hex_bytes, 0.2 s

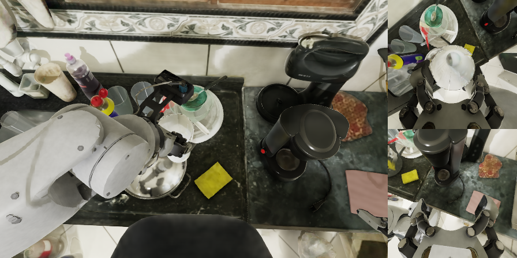R 450 551 48, -25 57 78, 95 1 30, 121. L -45 456 182, 27 87 42, 84 0 -54, 90. Camera 804, 0 92 40, 100 0 0

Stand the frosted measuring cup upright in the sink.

8008008008008008000007FB8058208007F58034B8
